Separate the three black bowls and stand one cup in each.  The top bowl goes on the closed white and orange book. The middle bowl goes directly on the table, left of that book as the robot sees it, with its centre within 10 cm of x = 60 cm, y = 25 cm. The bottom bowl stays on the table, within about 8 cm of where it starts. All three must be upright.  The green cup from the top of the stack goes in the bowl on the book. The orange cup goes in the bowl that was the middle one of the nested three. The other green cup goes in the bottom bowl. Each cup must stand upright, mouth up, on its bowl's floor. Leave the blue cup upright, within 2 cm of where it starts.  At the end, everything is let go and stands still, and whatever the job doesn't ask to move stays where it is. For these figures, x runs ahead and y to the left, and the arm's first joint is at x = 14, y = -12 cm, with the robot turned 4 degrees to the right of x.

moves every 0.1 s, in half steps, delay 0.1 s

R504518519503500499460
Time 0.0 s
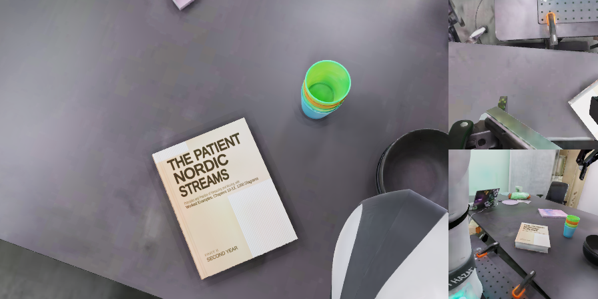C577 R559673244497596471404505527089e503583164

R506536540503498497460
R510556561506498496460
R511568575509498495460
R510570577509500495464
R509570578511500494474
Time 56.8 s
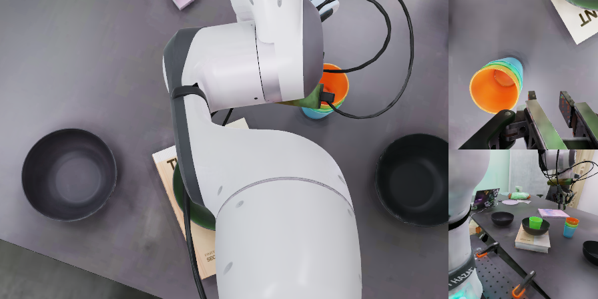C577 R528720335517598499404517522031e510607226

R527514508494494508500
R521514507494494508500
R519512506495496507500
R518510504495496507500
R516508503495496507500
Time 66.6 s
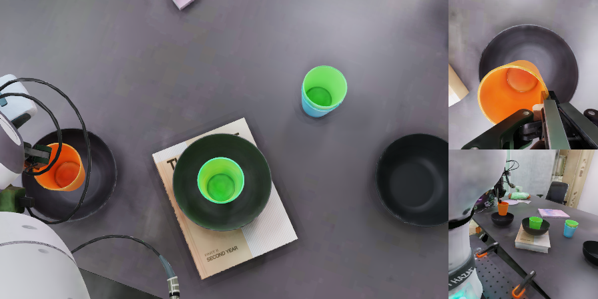C577 R425726299513599497402513516003e481603218

R490496513503508499497
R493496512503508497497
R493496512502506496497
R494498508
R496500505
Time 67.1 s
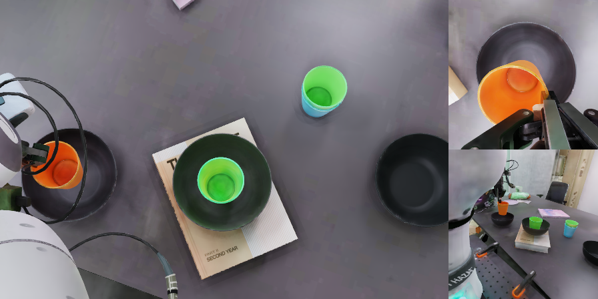C577 R424725300513599498402513518003e481603218

hold
R505500498
R507498499
R505496498
R503496497
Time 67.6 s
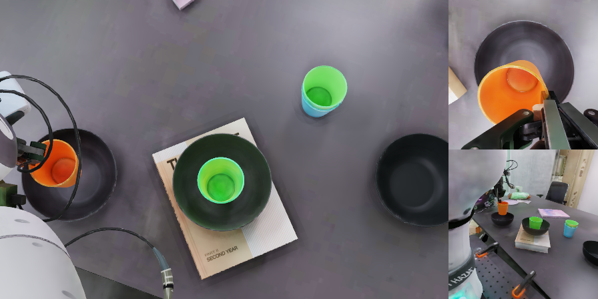C577 R423726301514599497403514519003e480605219

hold
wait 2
R501520498
R500544500
R498562499
R496570500
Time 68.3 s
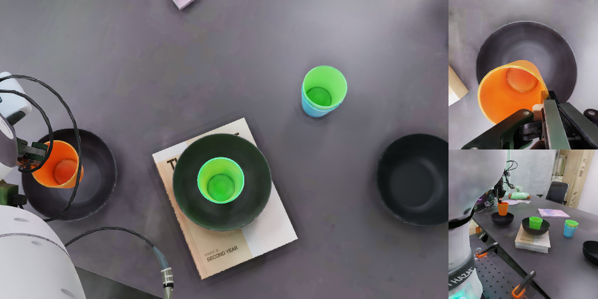C577 R424727300515599497403516519003e479605220

R491566505
R490556507504502506497
R490538509504502506497
R491530509504502506497
R491524509505500504497
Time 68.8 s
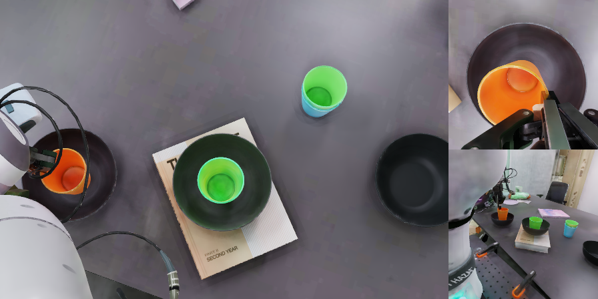C577 R424737300516599495403517519003e478609224

R490524509505500504497
R490526509505500504497
R490528509505500504497
R490528509504500506497
R490522509504502506497
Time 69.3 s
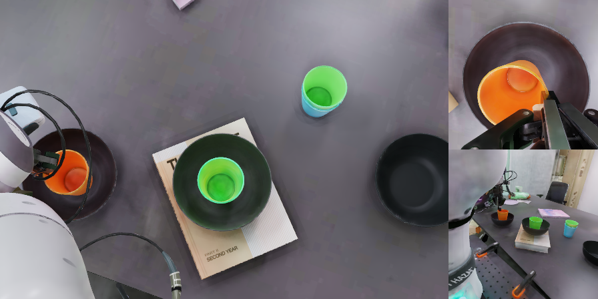C577 R424741300516599495403517518003e477611225

R490516509504502506497
R490510509505502504497
R490508509505500504497
R490506509505500504497
R492506508
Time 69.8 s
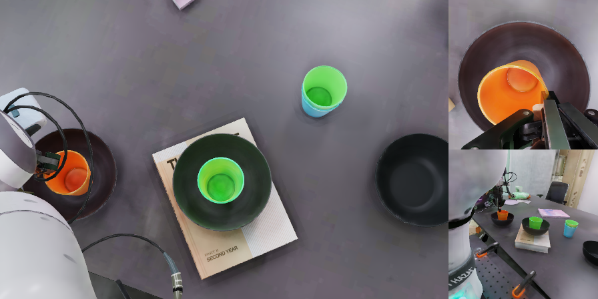C577 R424742300515599496403516519003e477612225

R497506503
R499504502
hold
hold
R501498498500500500528
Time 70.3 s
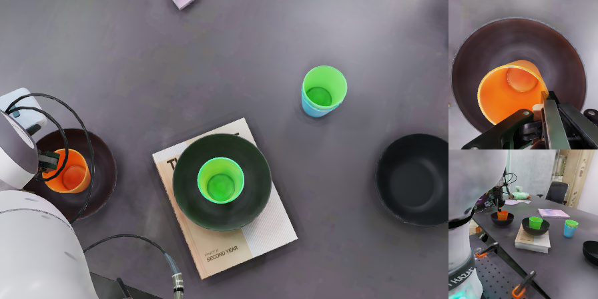C577 R423743301514599497403514519003e477612226

R501498498500500500528
R501498498500500500526
R501498498500500500517
R501498498500500500508
hold
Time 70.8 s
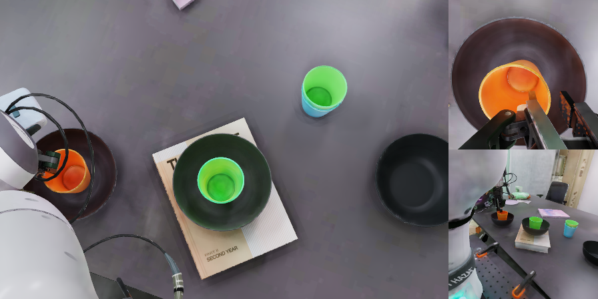C577 R423743301514599497403514519031e477612226

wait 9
R499484497
R496468498
R500442500
R504420500
R533424504
R560436507494500499500
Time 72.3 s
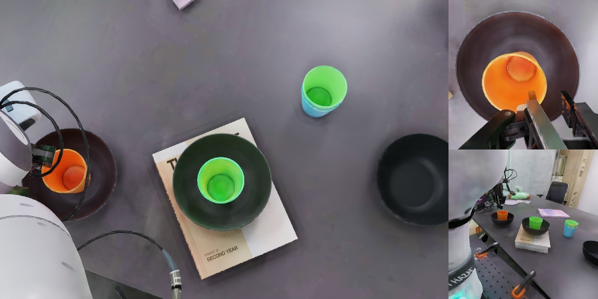C577 R423736303514599500403514520031e478609223

R577454508493500501500
R594474511491498500500
R601486510490496502500
R601492510490496502500
R598494511490496502500
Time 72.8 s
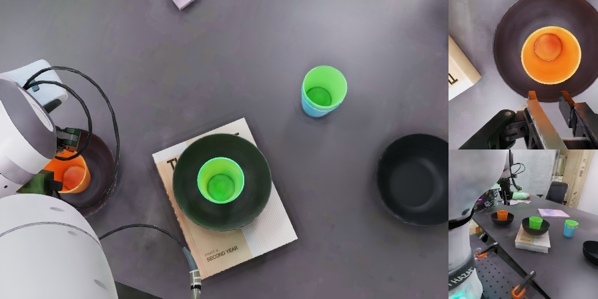C577 R437729308515599501403515522031e483604221

R595494513492496503500
R592494514494494504500
R590494514494494504500
R589494516496494505500
R589494517495496507500
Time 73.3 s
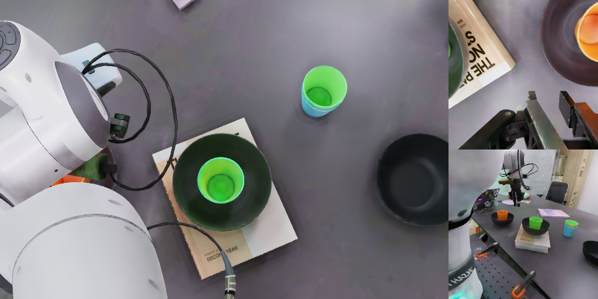C577 R455728313517599499404516521031e489603220

R588494519497496507500
R589494522497494507500
R589496522497494507500
R587496521497494507500
R586496523497494507500
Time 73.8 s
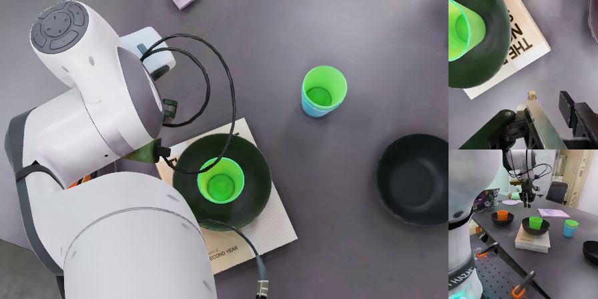C577 R472727317516599498404516522031e494602220

R585496525498494505500
R585494526498496505500
R585494531498496505500
R584494533497494507500
R585496535497494507500
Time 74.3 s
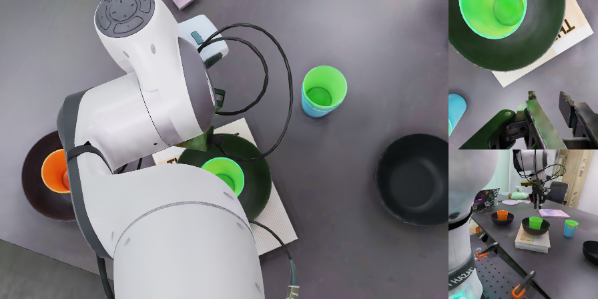C577 R491725322517599498404517522031e500602221

R586498538497494507500
R585502540497494507500
R584504542497494507500
R584508542495496507500
R586510543495496507500
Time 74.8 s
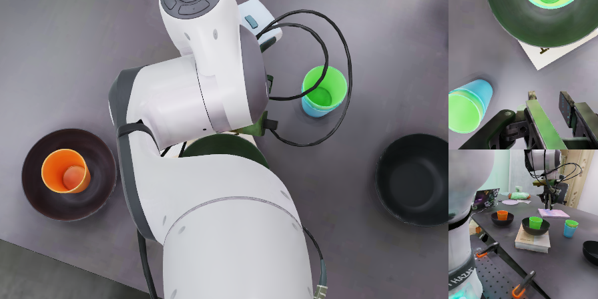C577 R509723327517599499404516521031e505603222

R586512543495496507500
R583514541493494506500
R573514537492494508500
R559514530492494508500
R545520527492496508500
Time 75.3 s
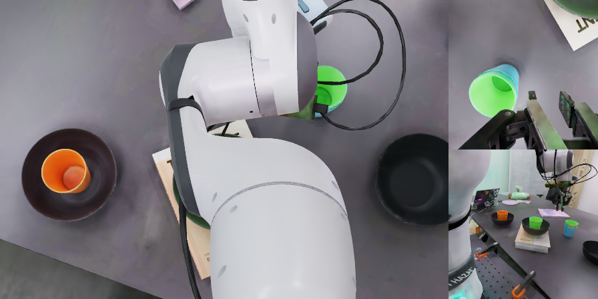C577 R526723332517599500404516521031e510606225

R536524522493496506500
R529526519493496506500
R523524517493496506500
R520522515492494508500
R520520513492494508500
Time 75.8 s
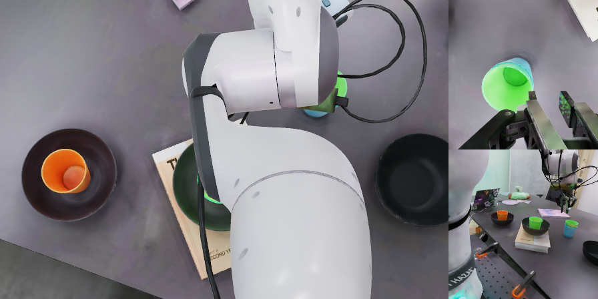C577 R532725335517599500404516522031e512609228

R518520513492496508500
R519520511495496507500
R517518512495496507500
R511516509495496507500
R507514510495496507500
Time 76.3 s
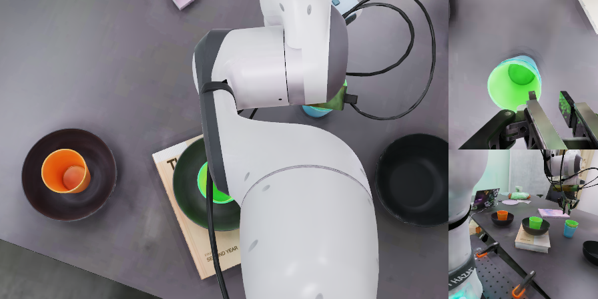C577 R536727336517599499404516522031e513611229

R503512508495494507500
R501512507495494507500
R501512507495494507500
R501512507495496507500
R502510505495496507500
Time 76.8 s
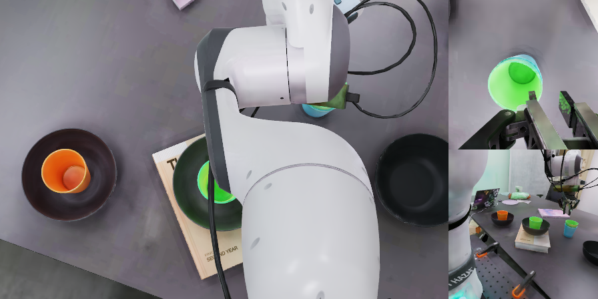C577 R536727337516599499403516521031e514612229

R502508505496498505500
R499504502
hold
R494498499
R496496498
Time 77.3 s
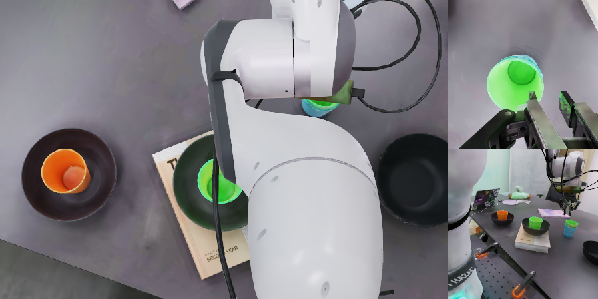C577 R537729337514599497403514519031e515614231

R499496497
R502498496
R502498496
R500498496
hold
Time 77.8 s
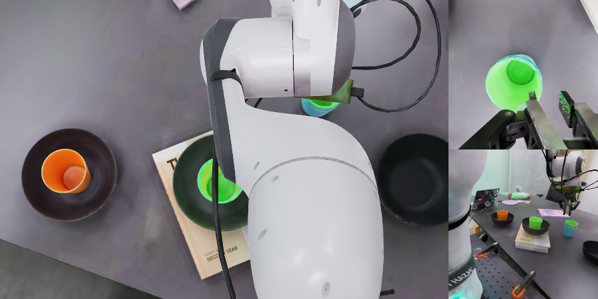C577 R536729338514599497403514519031e515614231

hold
R503516499
R506532501
R508544501
R509544504
R509542509
R510534513
R508530517505500498500
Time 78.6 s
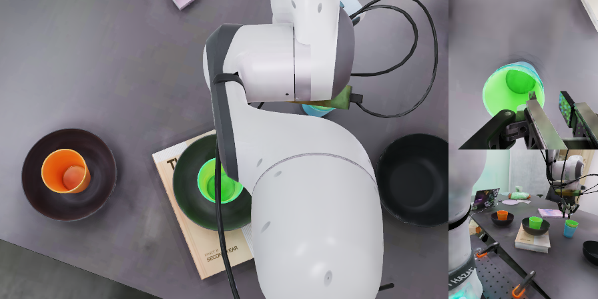C577 R537734336513599495403514519031e515616233

R508528517505500498500
R510528517506500496500
R510528517508500497500
R512526518508500497500
R512520516506500496500
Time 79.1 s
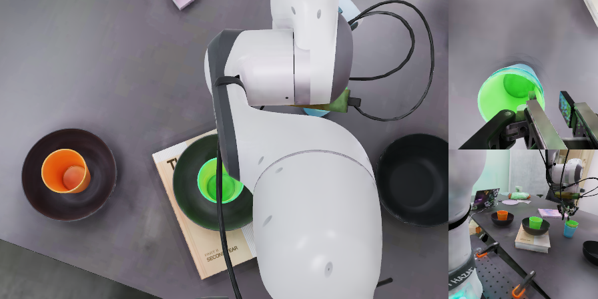C577 R537738336512599495403513519031e516618234

R511514516506500496500
R511510516506500496500
R510508517506500496500
R510508517506500496500
R510508513
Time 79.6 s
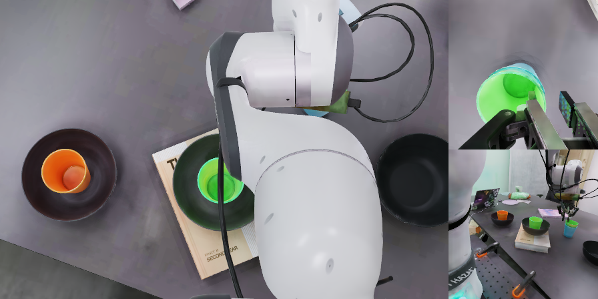C577 R537739336512599496403513519031e516619234

R507506510
R504504506
R500500504
hold
hold
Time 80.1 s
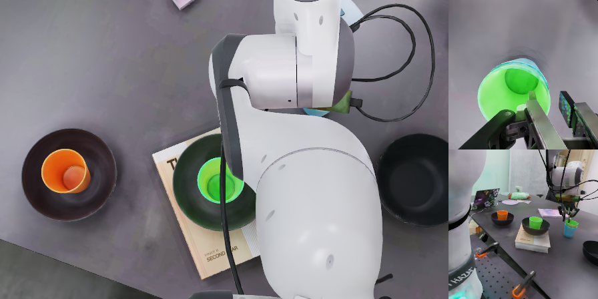C577 R538740338513599497403513519031e516620235

hold
hold
hold
hold
hold
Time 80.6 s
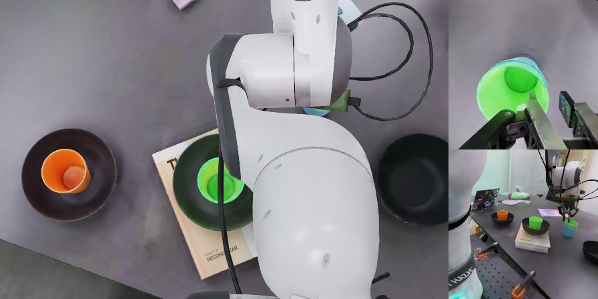C577 R538740338514599498403514519031e516620235

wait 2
R499500497500500500469
R499500497500500500469
R499500497500500500473
R499500497500500500482
R499500497500500500491
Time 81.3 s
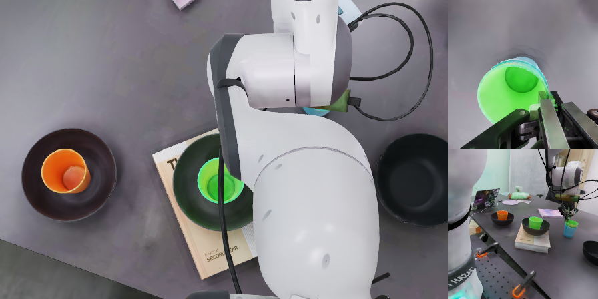C577 R538740338514599498403514520006e516620235

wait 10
R499486497
R499472497
R499444497
R500418496
R503384488
R505362483
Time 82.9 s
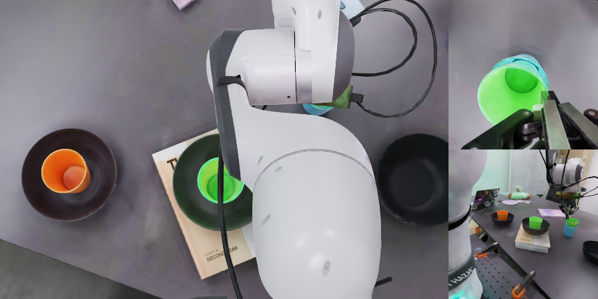C577 R539734339515599499403515520003e515617233

R521380461
R538408445496498505497
R547442433495496507497
R560474424495496507497
R563490421495494507497
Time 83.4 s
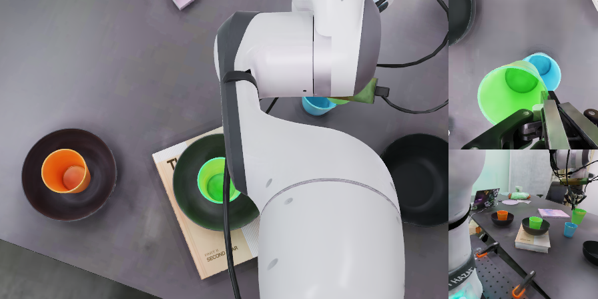C577 R545717334517599499404517522003e516608225

R562498425497494507497
R560500428501494507497
R561500431501494507497
R560498433504494506497
R560498433504494506497
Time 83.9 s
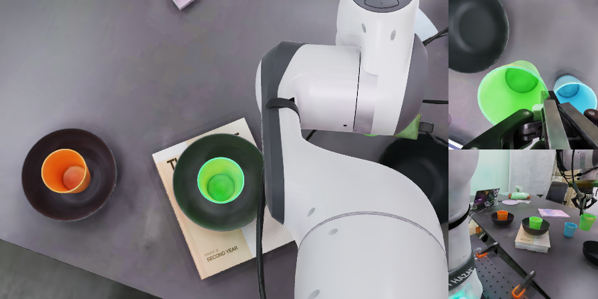C577 R558719321516599495404517521003e519603219

R561498435504494506497
R559498436504494506497
R561500437504494506497
R559500441504494506497
R551502448505494504497
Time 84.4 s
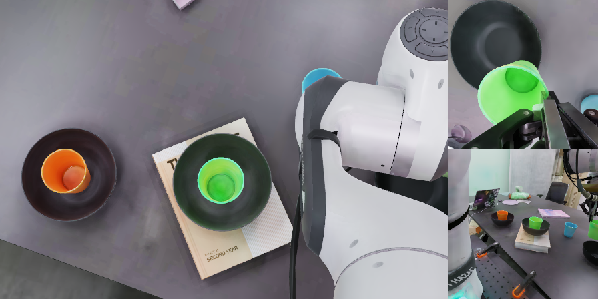C577 R571721308516599495404517521003e522600214

R541500461505494504497
R531502470505494504497
R522504479505494504497
R518504484505494504497
R516504488505494504497
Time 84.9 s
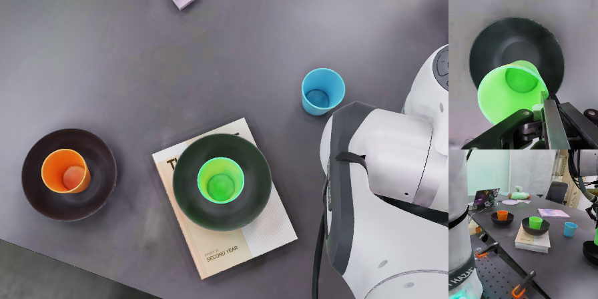C577 R579724300516599495404516521003e524599211

R517502492505494504497
R516500494505494504497
R516500494505494504497
R515500496505494504497
R514500498505494504497
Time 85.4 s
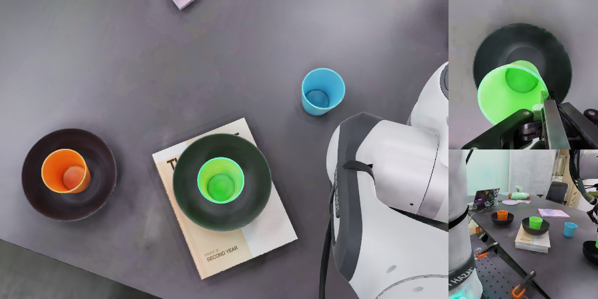C577 R581726297515599495404516521003e525599211

R513498501505494504497
R509494504505496504497
R506494507505496504497
R505492509505496504497
R505492509505494504497
R505492509505494504497
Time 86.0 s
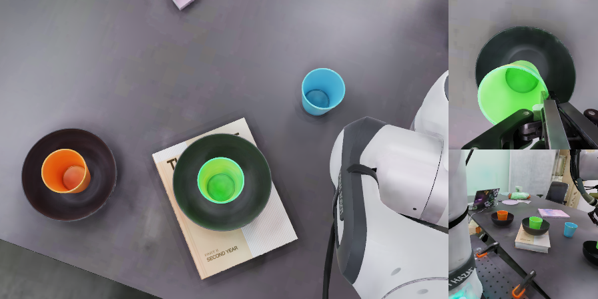C577 R582726296515599495403516521003e525599211

R506492507503496503497
R505494504
R502494505
R499496506
R498498505
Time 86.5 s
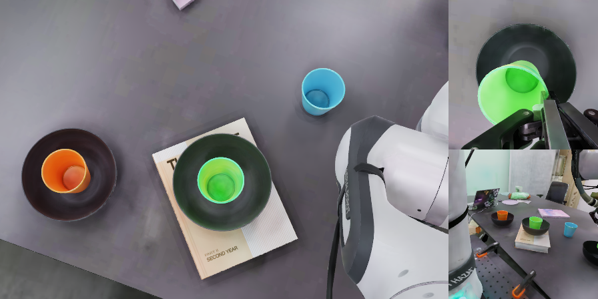C577 R583726296514599497403514519003e525599210

R498500504
hold
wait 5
R499524502
R499546502
R498564504
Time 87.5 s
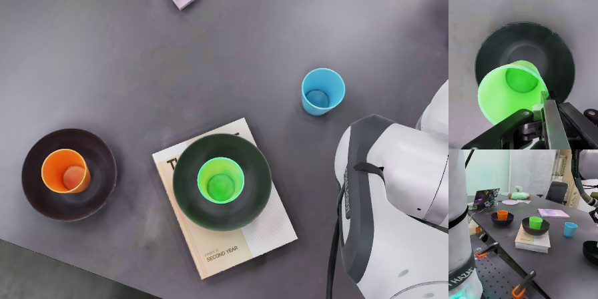C577 R582726297513599497403514519003e526599211

R501572507
R503566508
R505556509
R508538508
R509530509
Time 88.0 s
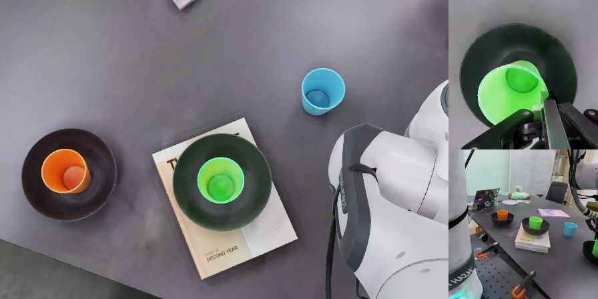C577 R581737296512599496402512518003e528603215

R509524509502502495497
R510524507502502495497
R508526506502502495497
R509528504
R509528504502502495497
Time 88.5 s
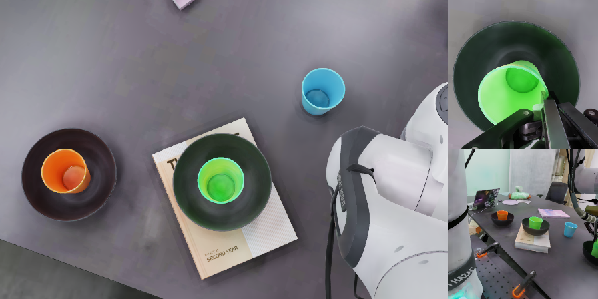C577 R581740297512599497402512518003e529604216

R511522505502504495497
R512514503502504495497
R512508503501504494497
R512506503501504494497
R510506502501504494497
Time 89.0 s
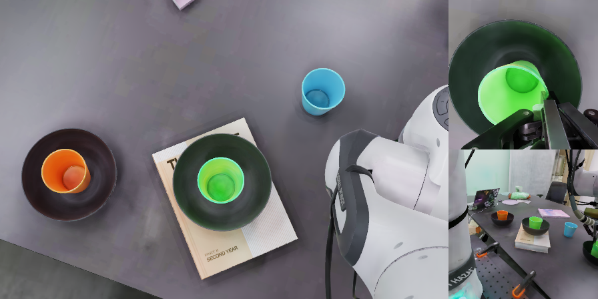C577 R581743297511599497402512518003e529606217

R510506502
R507506503
R505506502
R501504503
hold
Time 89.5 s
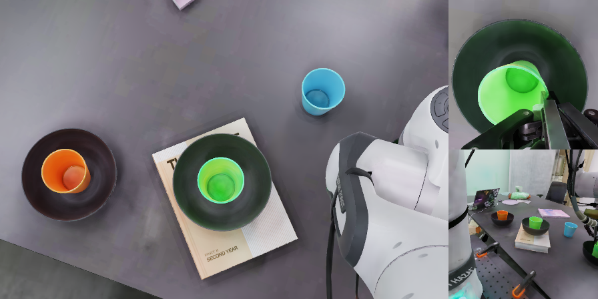C577 R582743297514599497403514520003e530606218

hold
hold
hold
R502498501500498500528
R500498500499498502528
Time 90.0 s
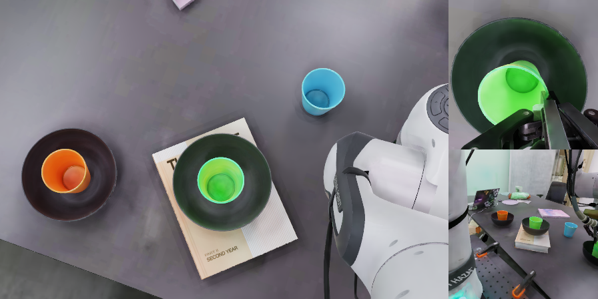C577 R582743297514599497403515520004e529606218

R500498500499498502526
R498500499499500502517
R499500497499500502508
hold
hold
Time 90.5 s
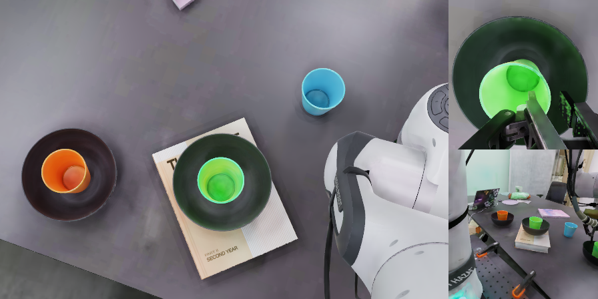C577 R582743298514599497403515520031e529606218

R496480498
R492460499
R487428499
R482402496
R476388494
R471384492
R473416488
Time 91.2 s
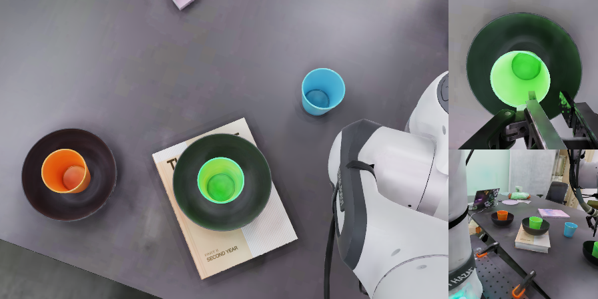C577 R583732300515599498403516520031e527602215

R476450485
R479478484
R481494483498498505500
R481498483498498505500
R480498485
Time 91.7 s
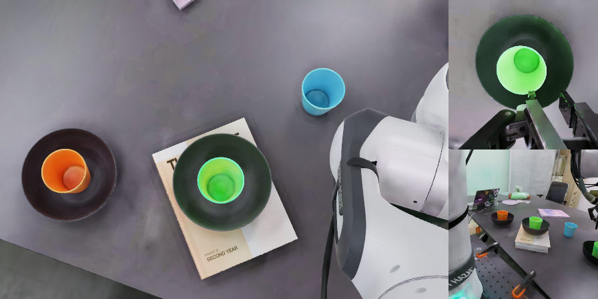C577 R582724300516599498403516520031e525599211

R484496486
R487492490
R492490492
R495492496
R498496499
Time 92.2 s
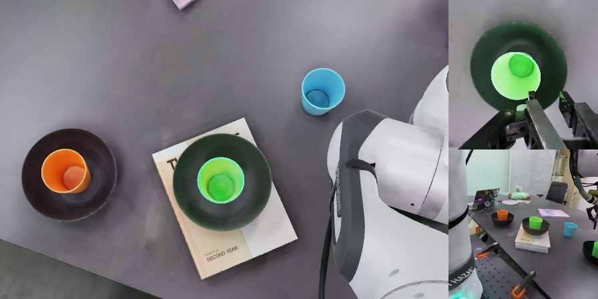C577 R580724298513599497403514519031e524598210

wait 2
R501504503
R503504503
R503504503
R503502503
R503502503
R503502503
R503502503
R503502503
R503502503
R503502503
R503502503
R503502503
R503502503
R503502503
R503500503
R503500503
hold
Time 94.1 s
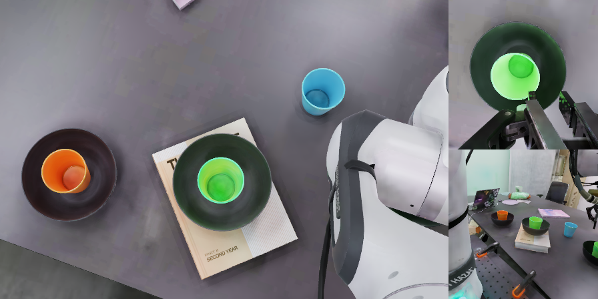C577 R579723298513599497403514519031e524598209

done
